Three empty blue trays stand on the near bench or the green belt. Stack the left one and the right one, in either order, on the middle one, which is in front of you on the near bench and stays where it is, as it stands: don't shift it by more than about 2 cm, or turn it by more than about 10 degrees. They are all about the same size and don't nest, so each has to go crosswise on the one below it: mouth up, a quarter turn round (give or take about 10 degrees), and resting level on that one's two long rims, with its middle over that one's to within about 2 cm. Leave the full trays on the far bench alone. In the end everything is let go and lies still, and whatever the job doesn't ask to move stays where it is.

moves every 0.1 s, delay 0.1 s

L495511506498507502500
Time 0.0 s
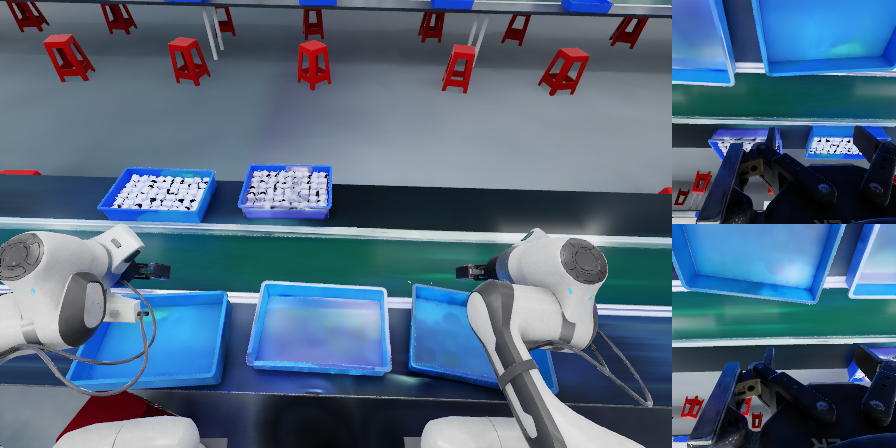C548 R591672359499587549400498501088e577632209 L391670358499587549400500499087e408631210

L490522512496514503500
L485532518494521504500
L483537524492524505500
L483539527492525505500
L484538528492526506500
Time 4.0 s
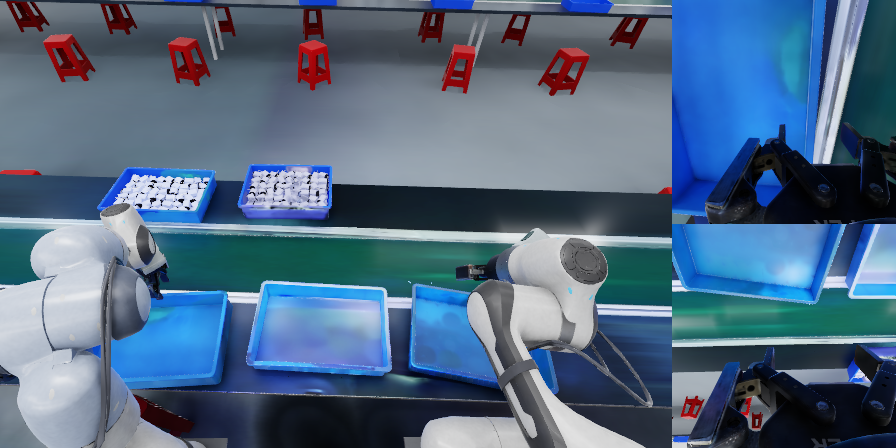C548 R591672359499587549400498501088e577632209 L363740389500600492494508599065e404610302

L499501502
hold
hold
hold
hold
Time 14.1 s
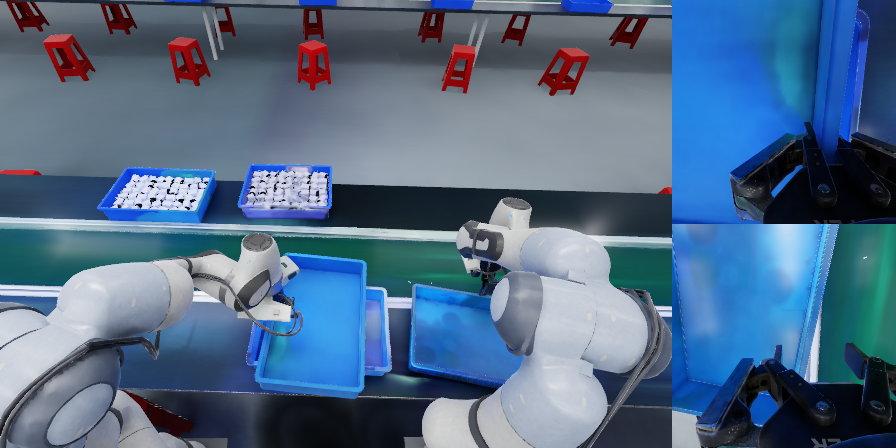C548 R622737390501599489507511599071e588610300 L458737364500600497400500506009e409605281

R505507503497508501500 L511508506502498494490
R503506502497507501500 L511507505502498494490
R502506501497508501500 L510507505502498494490
R501507501497508502500 L510508505502498494490
R501507502497508502500 L510508505501498494490
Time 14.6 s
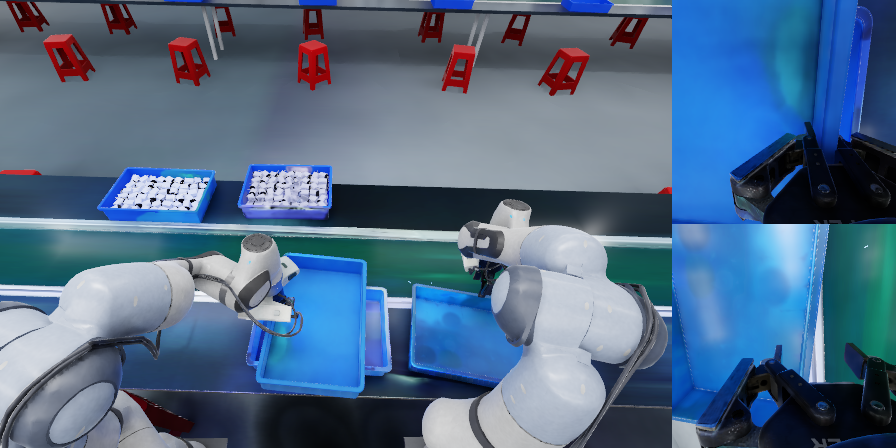C548 R624741390499599486514514598071e590612303 L459738364501600498400501505009e409605281

R501507502497507502500 L510507505501498495490
R500504502498505502500 L509505505501499495490
R499501503499504502500 L508504505501499495490
R499499502499503501500 L508504505501499496490
R499497502499503501500 L508504505501499496490
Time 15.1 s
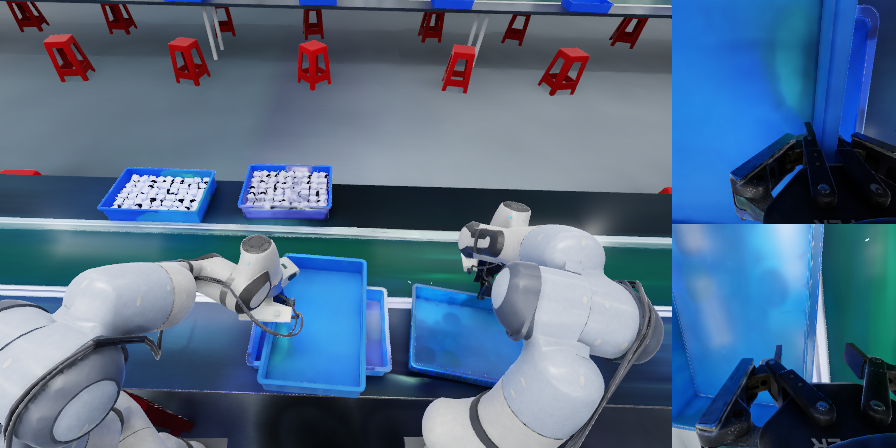C548 R624743390498599485517515597071e591613305 L460739364503600497400503505009e410605282

R499497502 L507503505502499496490
R499497502 L505501504502499497490
R499498502 L502499503
R499499501 L500497501
L498497500
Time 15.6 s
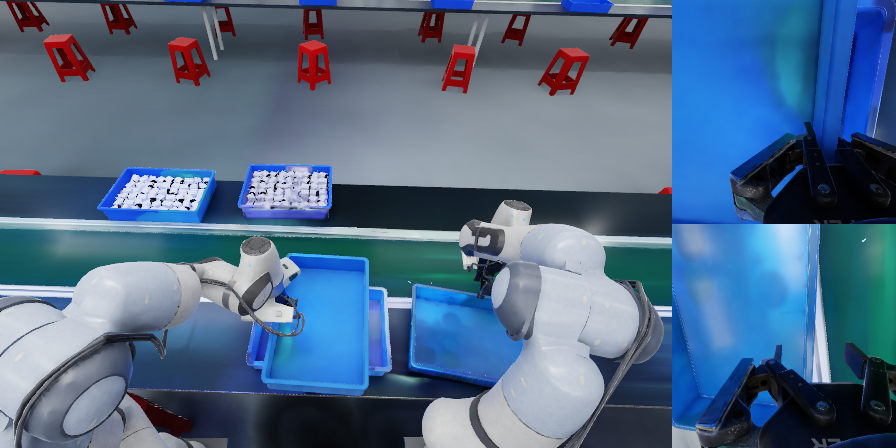C548 R624742391497599484519516597071e591613305 L461740365505600499400505504009e411605283

L498497500
L498497500
L499497499
L499497499
L500497498
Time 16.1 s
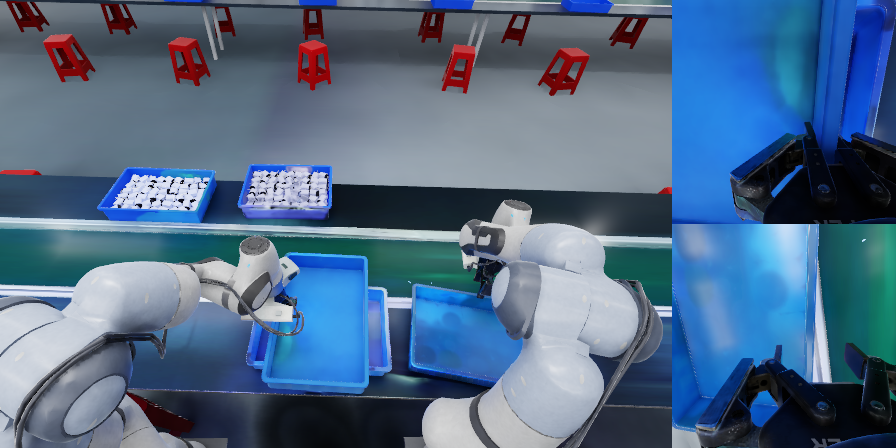C548 R624742391497599484520516597071e591613306 L461740366505600499400505504009e411605283

L500497498
L500497498
L500497498
L500497498
R499513498 L499499498
R499526496 L499501499
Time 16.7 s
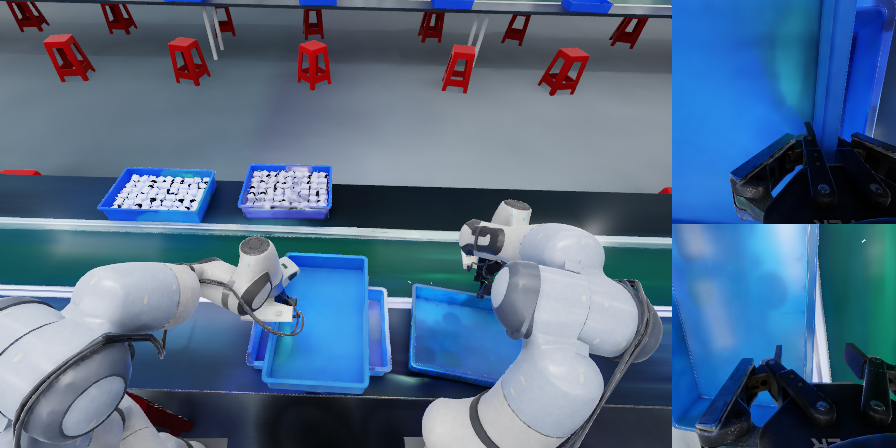C548 R624743391497599484520516597071e592614307 L461740365506600499400506504009e411605283

R499539494 L499502499500500500534
R499547493 L500502500500500500534
R499547493 L500501501500500500534
R499543493 L498505498498501501524
R499533494502499499478 L495512495497501503521
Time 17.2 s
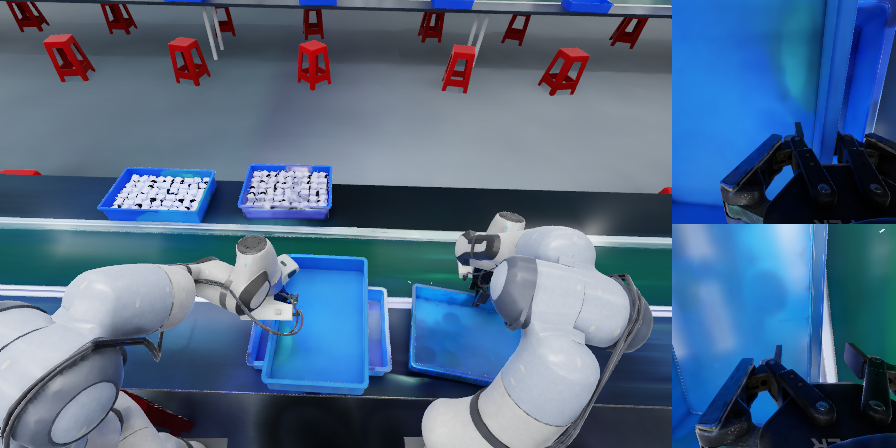C548 R623757389495598483520518596071e594617312 L463736367509600503400509503043e409605281

R500525494502499498478 L493518493496501504509
R500514495502499498464 L492504493496501504518
R500507496501499498481 L493487496496501504509
R500502497501499498486 L495481501498501503509
R501501497 L495466504500501502510
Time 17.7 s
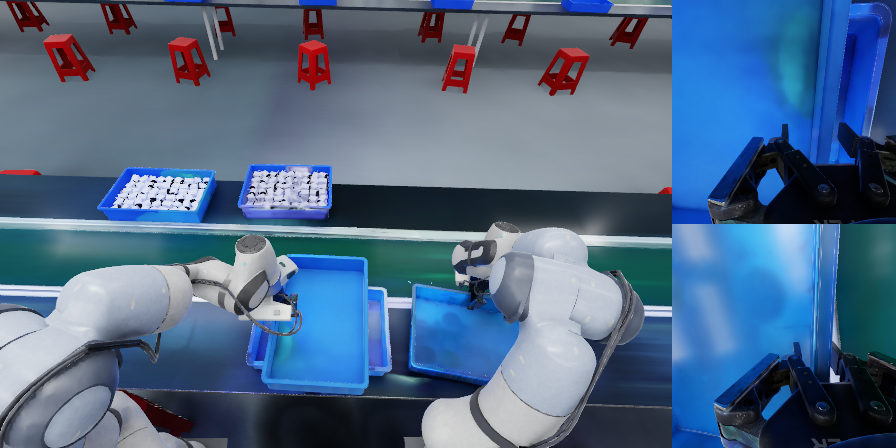C548 R623763388495598483520518596034e595620315 L461735364507600498400507503061e407604279

R501501497 L494456504501501502509
R501501497 L492450503501501502509
R501500497501498498467 L486448504501500503510
R501499496501498498467 L481448506501500503509
R501497497501499499469 L478452507502500504509
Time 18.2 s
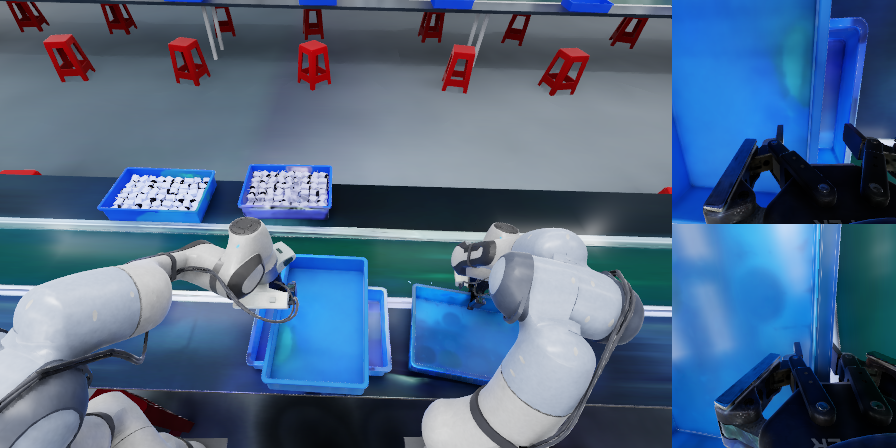C548 R623764388496599484520516597012e595620315 L460717365509600497400509504078e401604271

R500494498501500499486 L470458509502500504509
R500492498500500500491 L463464510502500504508
R500491498500500500491 L458469511501500503508
R500489498500500500491 L453474512501500503500
R500487498 L450477513501500503500
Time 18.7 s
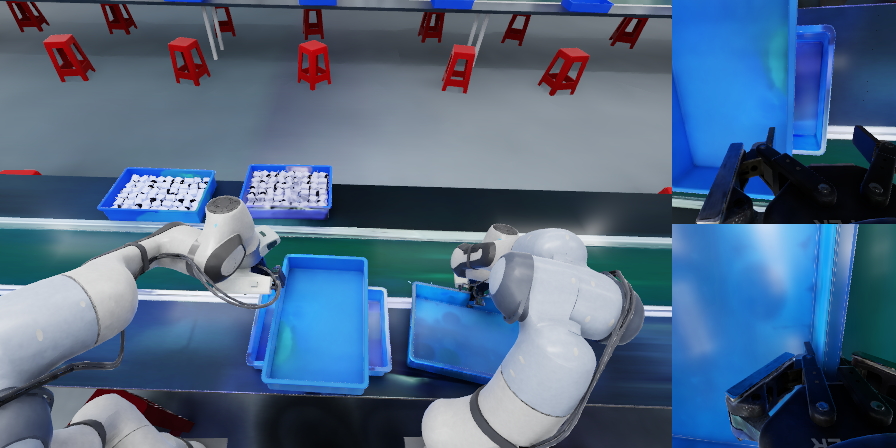C548 R623764388497599484520516597010e595620315 L449706367509600498400509504087e396605264

R500485498 L449480513501500504500
R500476497 L449481513501500504500
R500468497 L449481513501500504500
R499462495 L449481512501500504500
R498452494 L448480512501500503500
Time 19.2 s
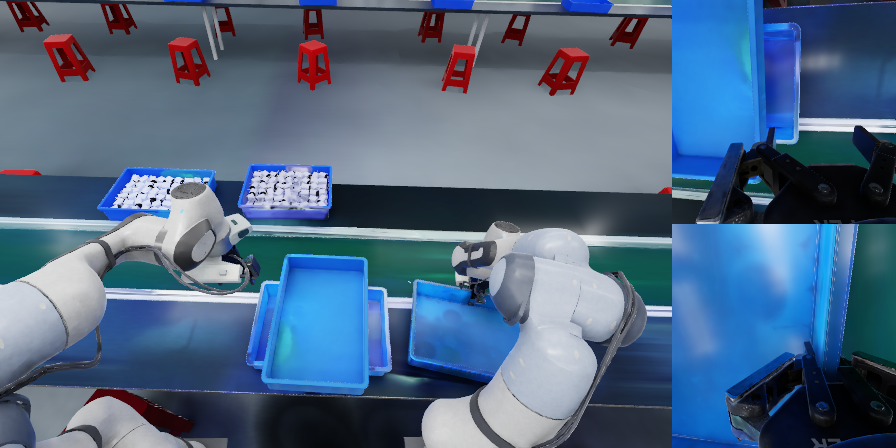C548 R624759389498599486520515597010e594618312 L433700370508600498400509504087e392606260

R497445494 L448480512500500503500
R496442494 L448480512500500504500
R495440495 L447480513500500504500
R495440496 L447481513501500504500
R494441497 L448481513500500504500
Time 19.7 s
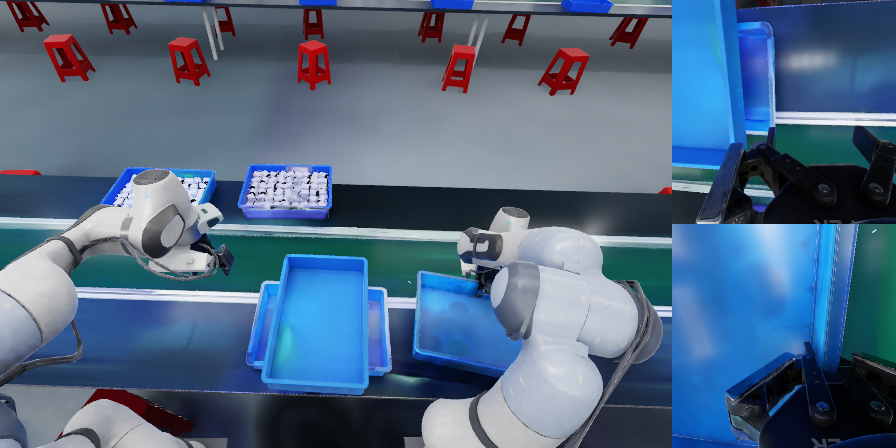C548 R624742388500599485520515597010e590612304 L416693374509600499401509504087e390606258

R494441499499499503491 L461486509500500504500
R494442500499499504491 L474491506500500505500
R494445501499499504491 L485495505500500505500
R494457501500499504491 L490497504500500505500
R494463501500499504491 L491498503500500505500
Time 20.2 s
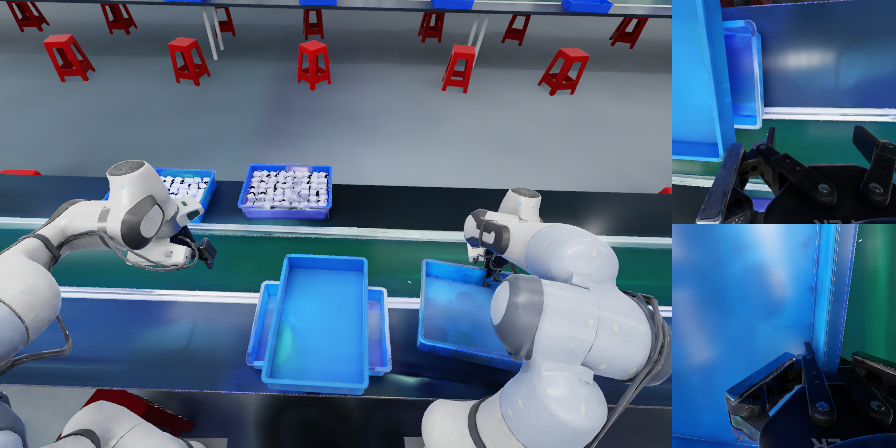C548 R625725387501599485521515597010e586609296 L409690375510600499401510504087e390606258

R493467501500498505491 L491498503500500505500
R493469501499498505491 L493498503500500504500
R494470501499498505491 L496498503
R494473501499498505491 L499499502
R493475501500498505491
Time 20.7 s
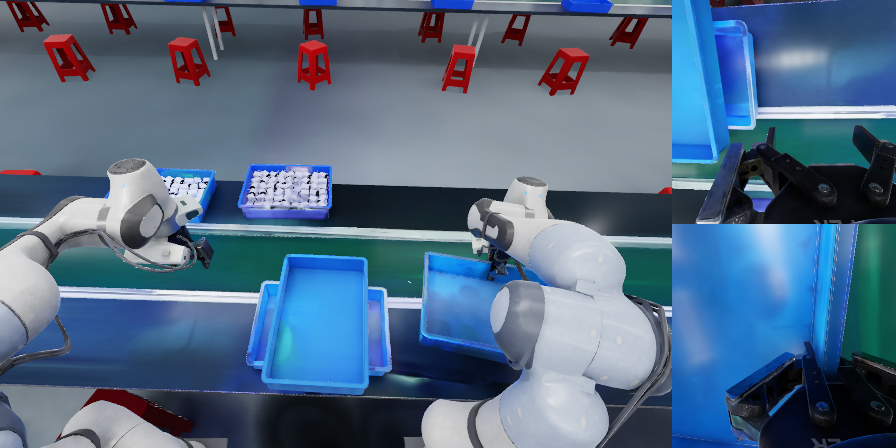C548 R625717387501599484521515596010e585607293 L406690376506600500400506505087e390606258

R493477501500498505491 L501501501
R493478501500498505491 L501501501
R493478501500498505491
R493478501500498505491
R493481501500498505491
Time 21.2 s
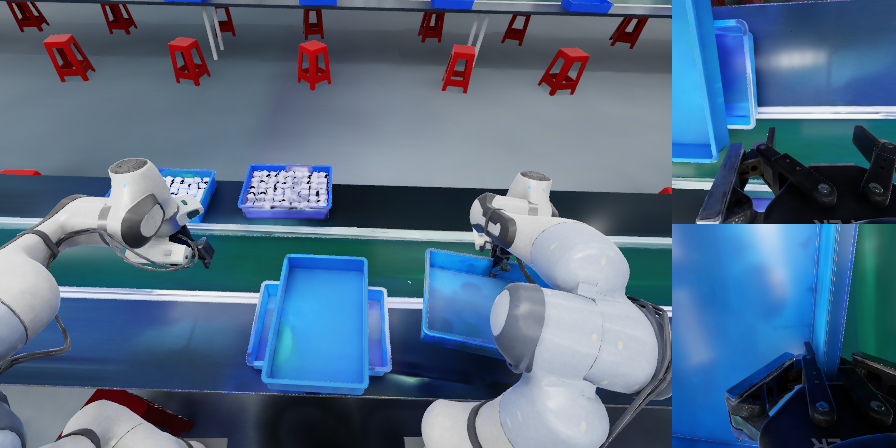C548 R625713387501599485521515597010e584607292 L406690376505600499400505504087e390606258

R493484500499498505491
R493486500499498505491
R493488500499498505491
R493488501500498504491
R493488501500498504491
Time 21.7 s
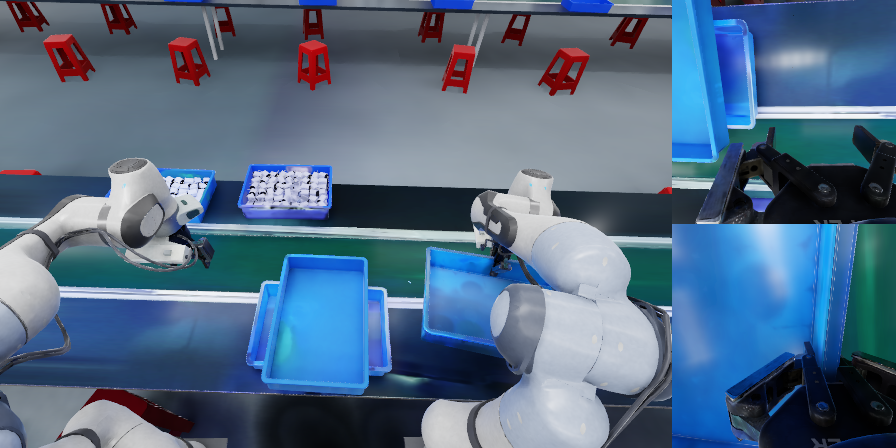C548 R624712387500599484521515597010e584607291 L406690376505600499400506504087e390606258

R495489501500499504491
R497492501
R499496500
hold
hold
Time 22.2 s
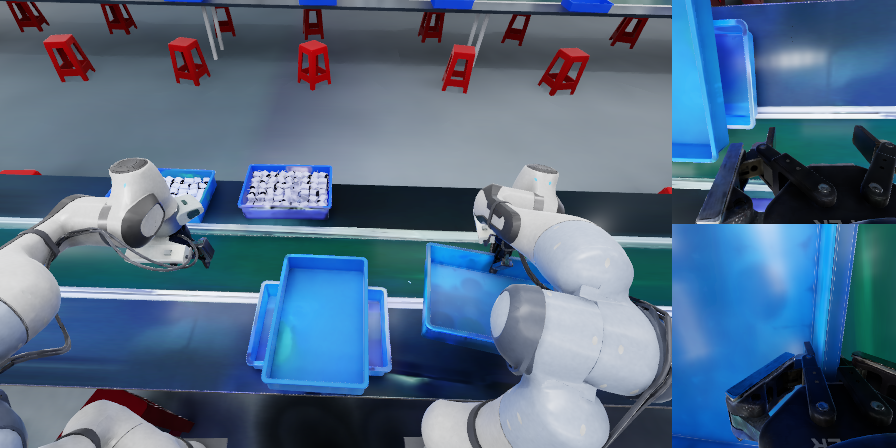C548 R623709388497599484519516597010e584607291 L406690376505600499400505504087e390606258

R499502500
R499502500
R499502500
R500502499
R500502499
R500502499
R500502499
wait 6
R493500502
R485500502501499499491
R473500503
R463499503
R456498503502499499491
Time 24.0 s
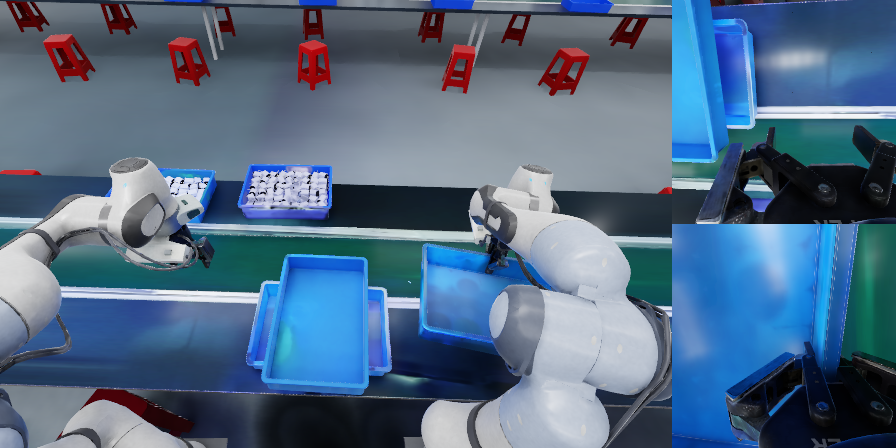C548 R616710389496599483518517597010e582607291 L406690376505600499400505504087e390606258

R453497501
R453496500502499499491
R454496499502499499491
R454496500503499499491
R454497501503499499491
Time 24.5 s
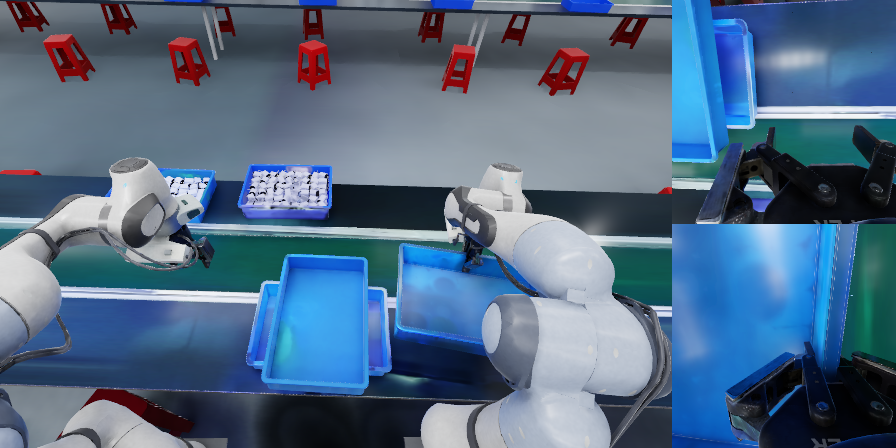C548 R599710390496599484515517597010e579606289 L406690376505600499400505504087e390606258

R455497501503499499491
R455497501
R455497501502499499491
R455497501
R455497501503499499491
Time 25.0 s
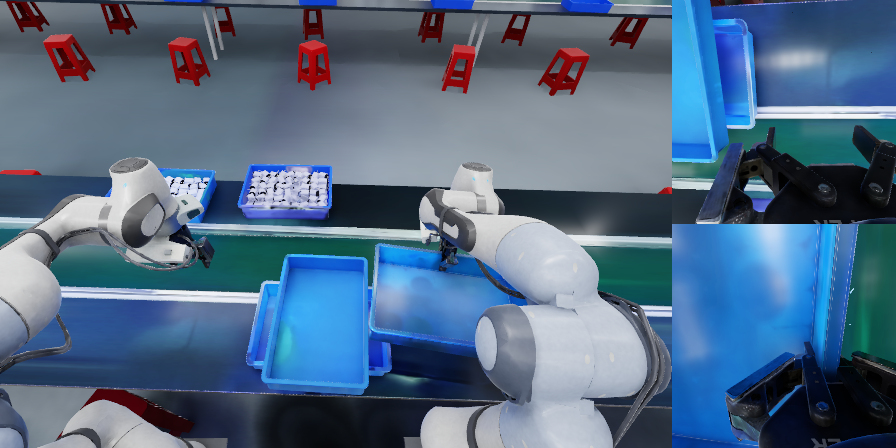C548 R580710390497599484513516598010e576606287 L406690376505600499400505504087e390606258

R455496501503499499491
R455496501503499499491
R454496501
R454496502503499500491
R455496503
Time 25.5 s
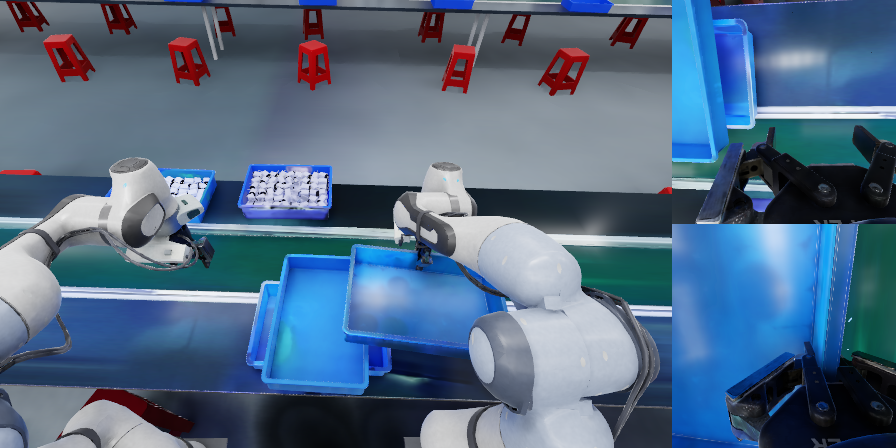C548 R564710391498599486511515598010e573605287 L406690376505600499400505504087e390606258

R455496504
R455496504502499500491
R454496506
R453496508502499500491
R451497510
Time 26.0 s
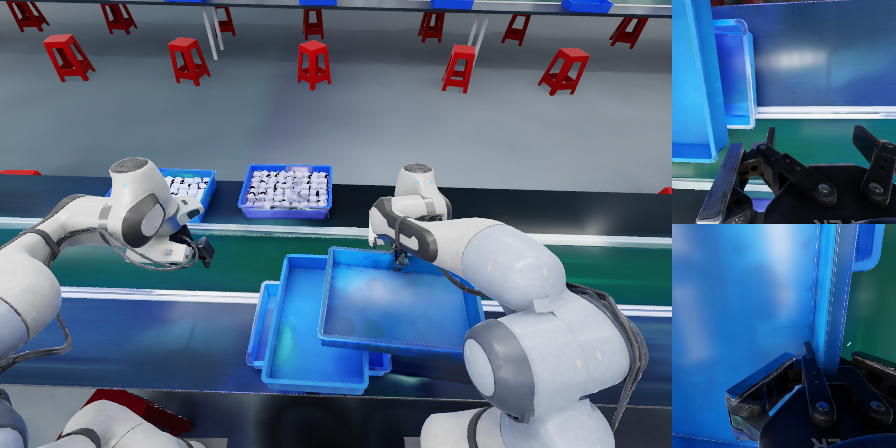C548 R547709390499599487508513599010e571606287 L406690376505600499400505504087e390606258

R451498512502499501491
R450500514
R450501514501499501491
R450501515
R450501515501499501491
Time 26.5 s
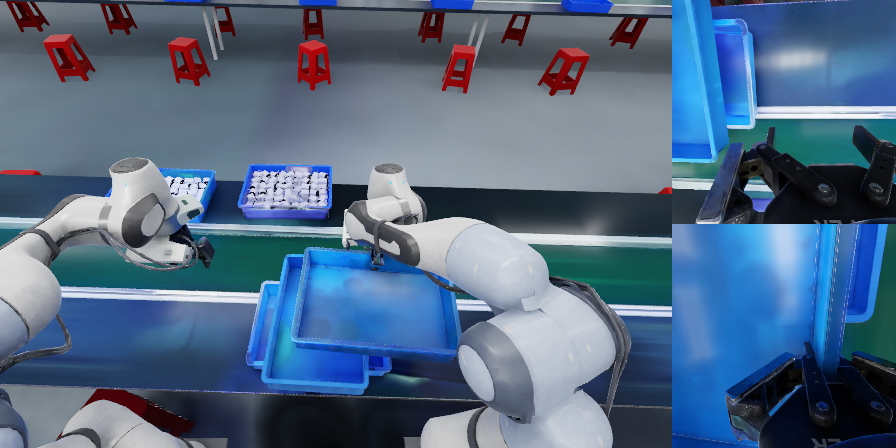C548 R530708390499599489506511599010e569606289 L406690376505600499400505504087e390606258

R451500515501498500491
R451500516
R452501516
R452502516501498499491
R454505515
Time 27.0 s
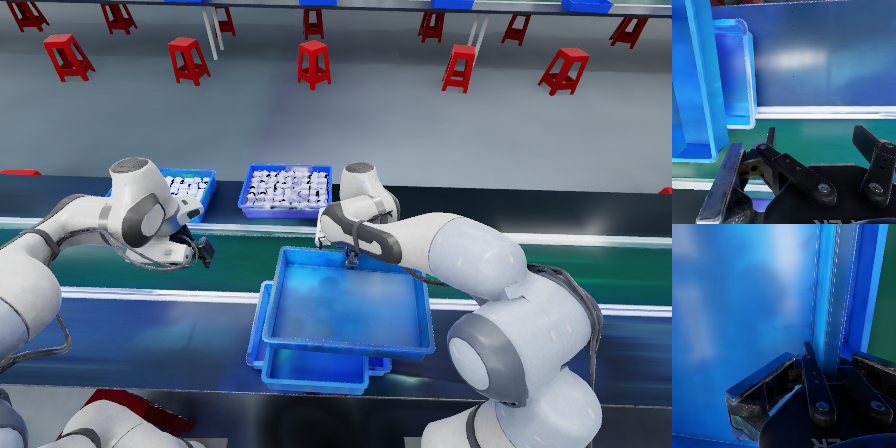C548 R510709391498599490504510599010e566609296 L406690376505600499400505504087e390606258

R457507514
R469506514
R475510514
R479512513
R482512513
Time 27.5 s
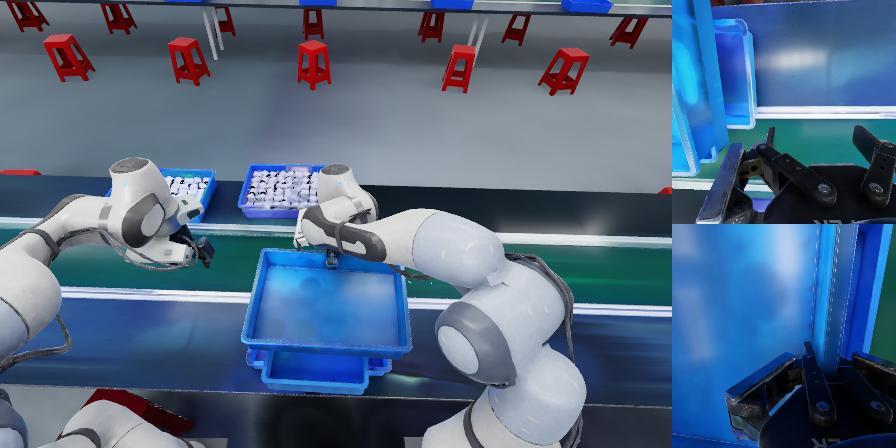C548 R500712392498599489503511599010e564611302 L406690376505600499400505504087e390606258

R486514512
R489514512
R492513512
R494510511
R495509511
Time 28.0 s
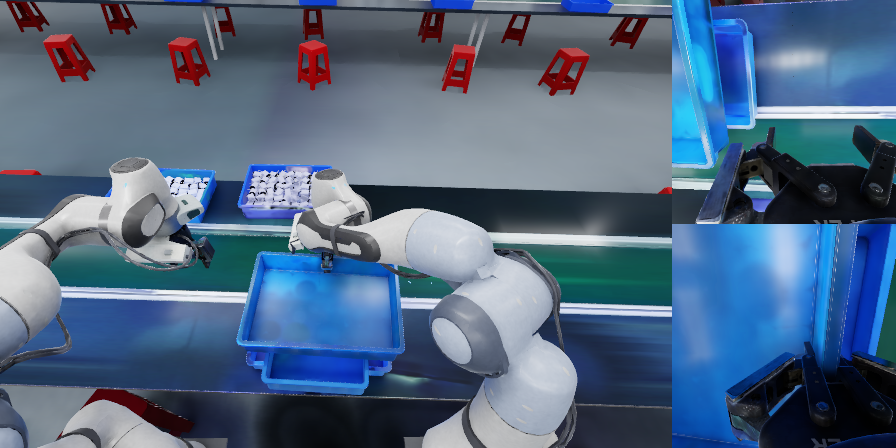C548 R497716392498599488503512599010e562613306 L406690376505600499400505504087e390606258

R495509510
R496509510
R496509509
R497508509
R497506508
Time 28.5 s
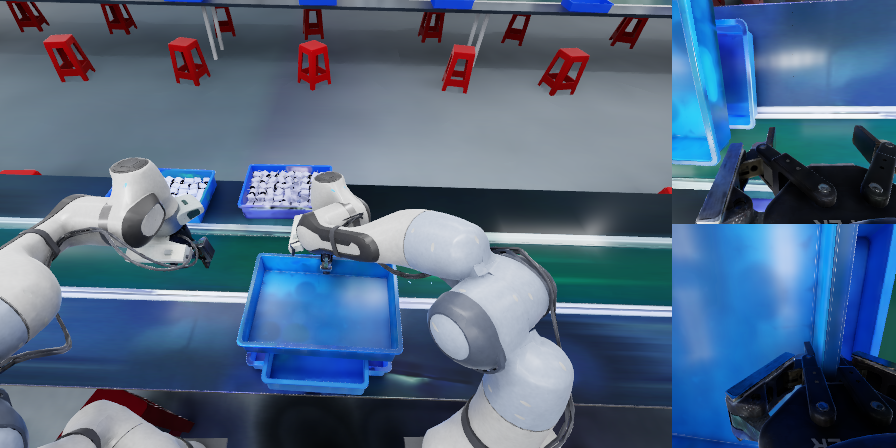C548 R497719393498599488503512599010e562614307 L406690376505600499400505504087e390606258

R497505508
R498504508
R498503508
R498503508
R498503508
R497503506
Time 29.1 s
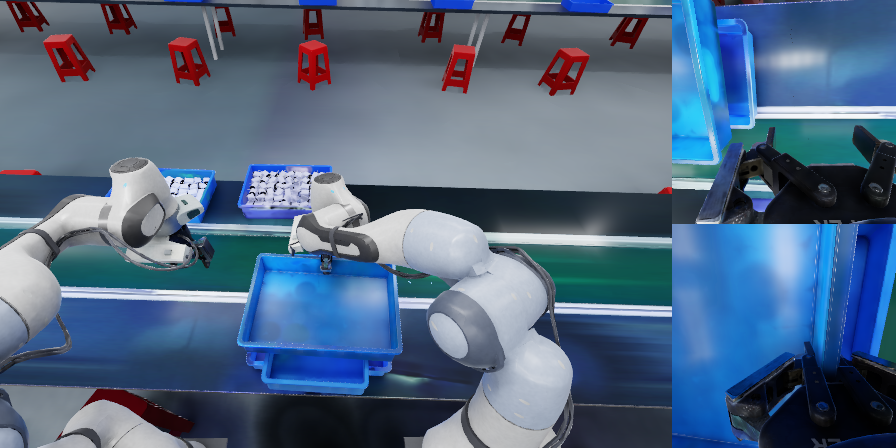C548 R497720394499599489503511599010e562614308 L406690376505600499400505504087e390606258

R497502504
R498500503
R498498503
R499498502
R499498501
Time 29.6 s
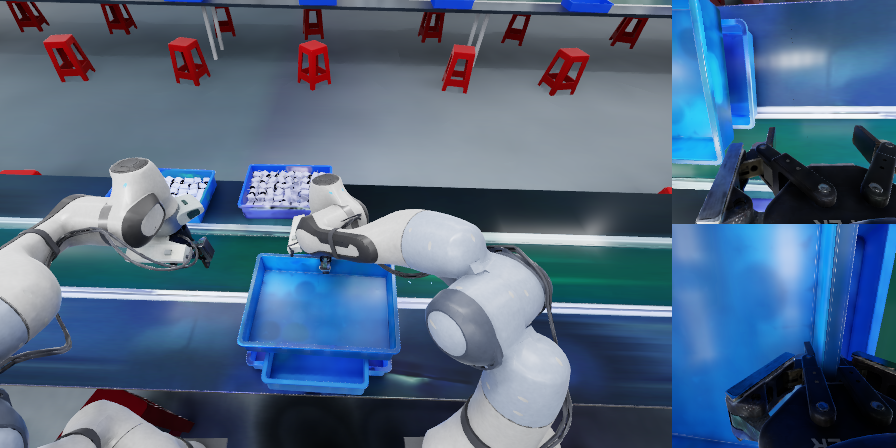C548 R496720395499600490503510599010e562615308 L406690376505600499400505504087e390606258

hold
hold
R501500498
R501500498
R502500499
R502500499
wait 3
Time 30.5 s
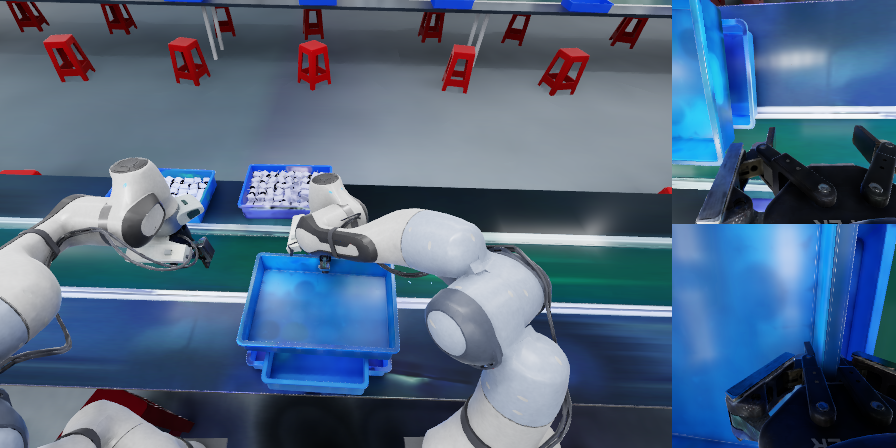C548 R496720395499599490503510599010e562615309 L406690376505600499400505504087e390606258

hold
R501501500
R501502500
R501502500500501500535
R500502500500501500535
R500502500500500500535
R500502500500500500522
R500503500500500500509
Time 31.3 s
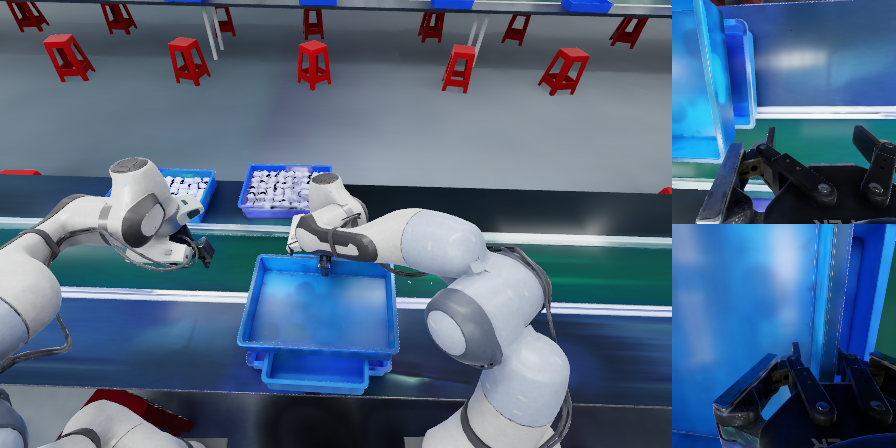C548 R496720395499599490504510599045e562615309 L406690376505600499400505504087e390606258

R500503500
R500503500
R500503500
R500502500
hold
hold
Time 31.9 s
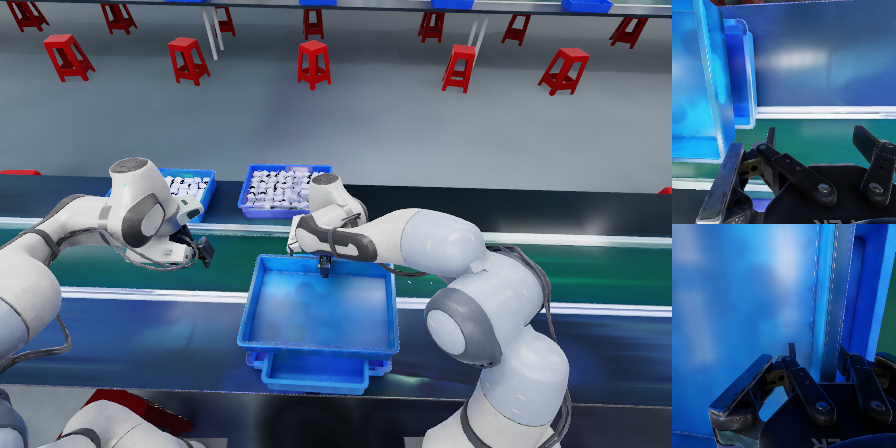C548 R496721395499599489504511599045e562615309 L406690376505600499400505504087e390606258

hold
R500483502501500500514
R500466504501500500515
R501444505501500500528
R502428504500500500515
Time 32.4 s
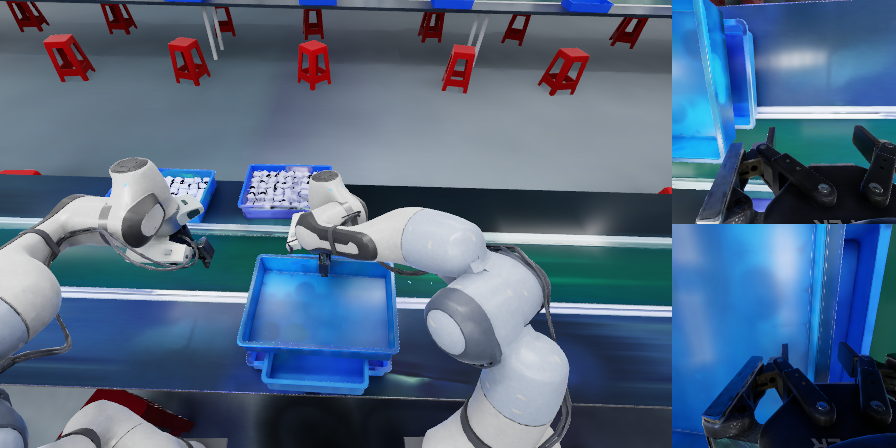C548 R496716397499599490504510599059e562614308 L406690376505600499400505504087e390606258

R502419503500500500529
R501416501500499501520
R499441498499499501515
R497466495
R496487493498498502500
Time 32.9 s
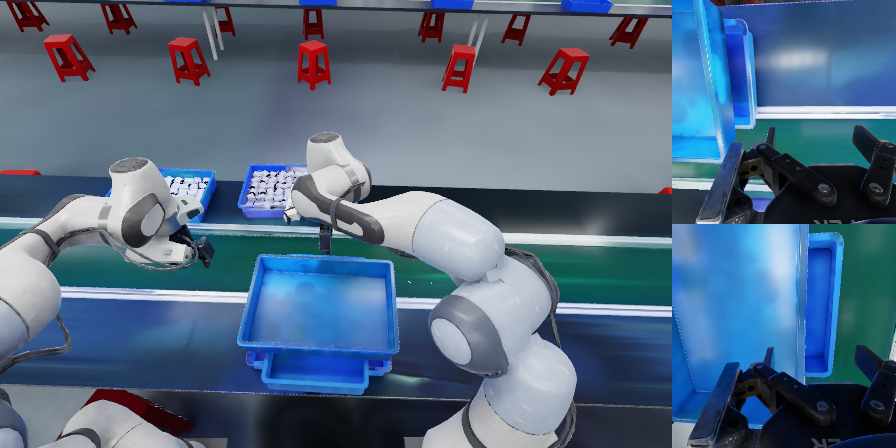C548 R497690400501600492505508600088e562613305 L406690376505600499400505504087e390606258

R496497493497498502500
R496499493497498502500
R496499493497498502500
R496498494498498503500
R497498497
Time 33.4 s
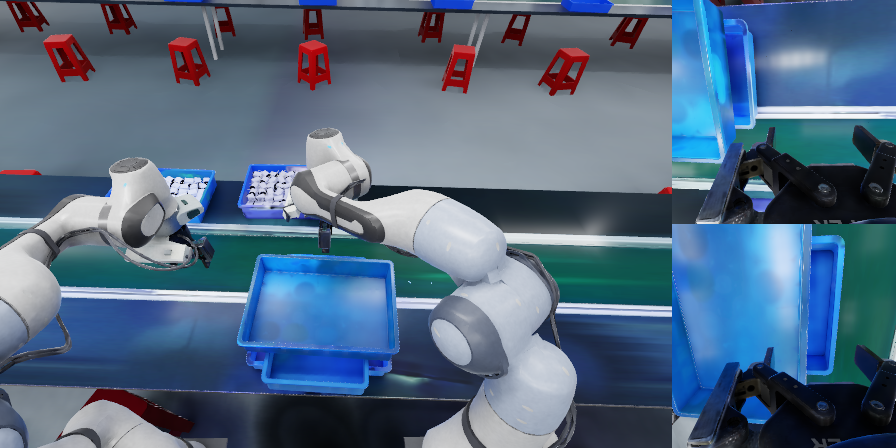C548 R496690398500600490504510599088e562613305 L406690376505600499400505504087e390606258

R499498499
hold
hold
R500498500
R501498500
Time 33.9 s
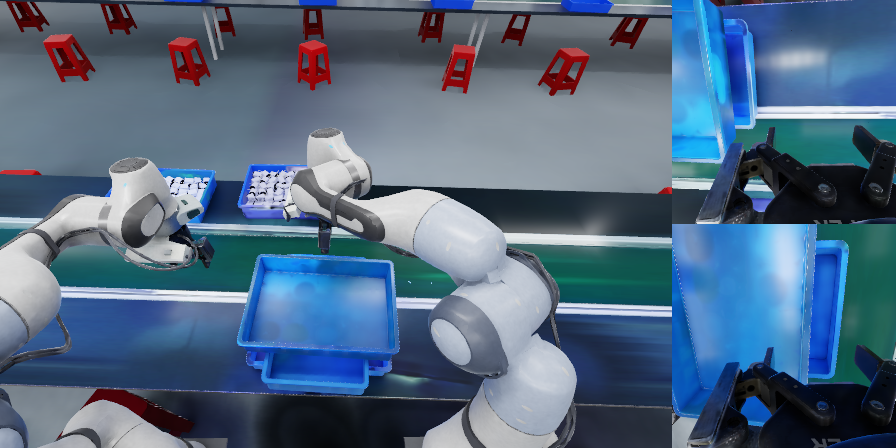C548 R496690398499599490503510599088e562613305 L406690376505600499400505504087e390606258

hold
hold
hold
hold
hold
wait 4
